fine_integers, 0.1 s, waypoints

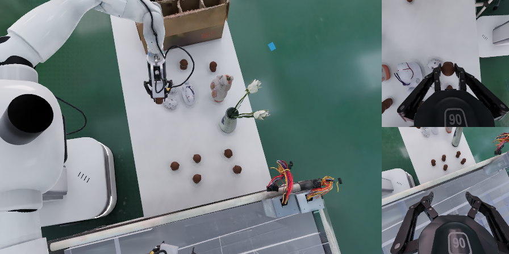R 342 -353 339, 27 44 -85, 94 -32 13, 95. L 329 245 100, -9 -34 -94, -99 7 7, 40. Camera 404 -215 1333, 4 24 -97, 99 -15 0
34197,-35257,33864,-22842,-16935,-7363,9483,32918,24492,10041,19343,-20582,2654,4041

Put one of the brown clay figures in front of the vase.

34252,-35185,33954,-22782,-17027,-7262,9449,35352,20084,10051,19415,-20478,2693,0
